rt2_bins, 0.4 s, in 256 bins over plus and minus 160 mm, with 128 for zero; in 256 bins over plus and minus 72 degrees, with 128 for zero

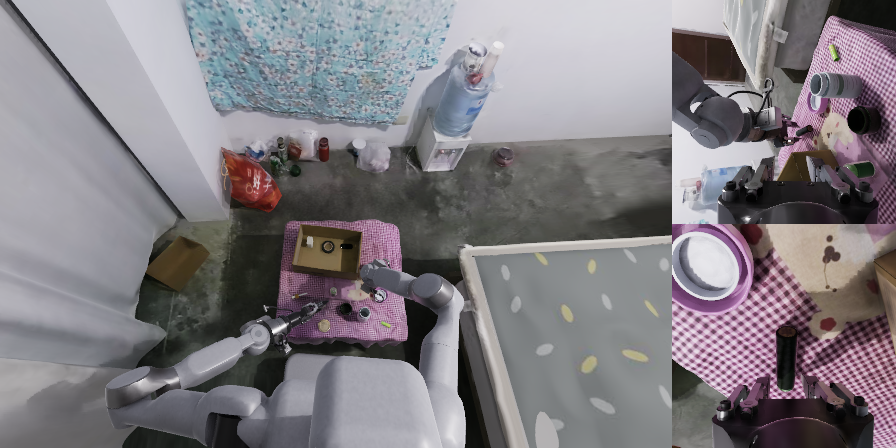R 604 -193 16, 44 -26 -86, 50 86 0, 34. L 363 62 214, 54 -73 -41, -27 31 -91, 35. Camera 78 26 1446, 46 1 -89, 7 -100 2

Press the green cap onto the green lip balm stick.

0 122 130 143 132 128 126 154 125 138 119 124 137 132 150
